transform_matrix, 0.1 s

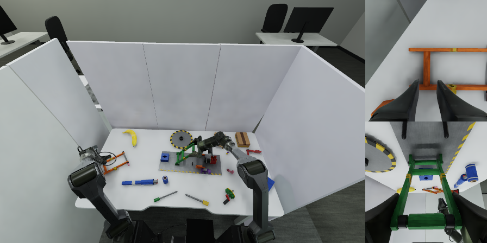R 411 -1 138, 2 76 -65, -100 3 0, 74. L 311 554 79, 19 17 -97, 60 -80 -2, 26. Camera -95 19 944, 68 4 -73, 5 -100 0
right matrix: -0.019 -1.000 0.020 0.411 -0.651 0.028 0.759 -0.001 -0.759 0.001 -0.651 0.138; gripper: 0.074
left matrix: 0.779 0.597 0.190 0.311 0.573 -0.802 0.168 0.554 0.253 -0.022 -0.967 0.079; gripper: 0.026

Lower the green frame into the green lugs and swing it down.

right matrix: -0.032 -0.999 0.020 0.411 -0.721 0.037 0.692 -0.037 -0.692 0.007 -0.722 0.097; gripper: 0.062
